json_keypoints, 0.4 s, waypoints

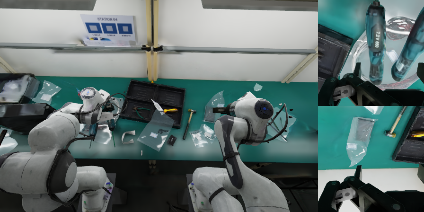R 344 -391 381, 46 1 -89, 0 100 1, 88. L 428 320 173, 19 5 -98, -27 96 0, 88. Camera -99 -24 1189, 50 -2 -87, 0 -100 2
{"right": {"points": [288.7, -391.7, 487.4, 343.6, -445.1, 380.2, 344.0, -336.7, 381.2]}, "left": {"points": [404.4, 313.7, 290.1, 413.1, 371.9, 172.3, 442.1, 267.7, 172.7]}}

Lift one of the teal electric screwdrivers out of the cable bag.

{"left": {"points": [416.7, 310.6, 278.0, 423.8, 368.9, 160.2, 455.6, 265.5, 160.6]}}
